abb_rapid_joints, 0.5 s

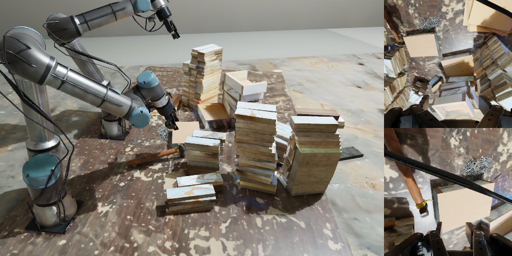R joints 121 -85 122 -155 -78 31, 385 141 169, 28 42 -86, -11 91 40, 44. L joints 122 -113 98 -98 -114 23, 327 538 474, 52 -15 -84, -2 98 -19, 87. Camera 613 -978 819, -12 85 -51, 99 14 0
T_ROB_R: MoveAbsJ [120.6,-84.9,122.1,-154.7,-77.5,30.7], vmax, fine, tool0;
T_ROB_R: g_MoveTo 44.5;
T_ROB_L: MoveAbsJ [122.0,-113.4,98.4,-98.5,-113.8,22.8], vmax, fine, tool0;
T_ROB_L: g_MoveTo 87.0;

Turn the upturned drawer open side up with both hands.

T_ROB_R: MoveAbsJ [119.1,-89.2,129.4,-168.1,-72.5,34.8], vmax, fine, tool0;
T_ROB_R: g_MoveTo 44.0;
